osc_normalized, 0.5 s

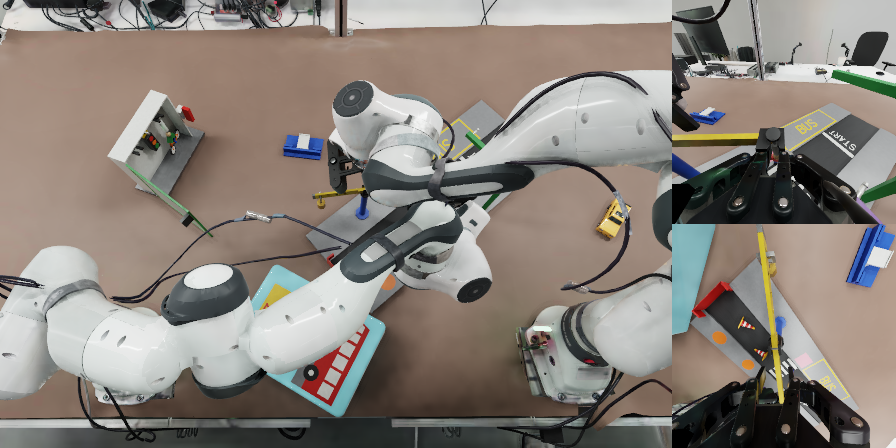R 328 -90 181, 1 -25 -97, 100 8 -1, 36. L 351 -202 131, 86 9 -50, 10 -99 0, 11. Camera -80 21 1045, 34 1 -94, 0 -100 -1

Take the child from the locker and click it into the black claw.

[-0.006, 0.048, 0.178, 0.000, 0.000, 0.000, 0.14, 0.000, 0.000, 0.000, 0.000, 0.000, 0.000, 1.00]
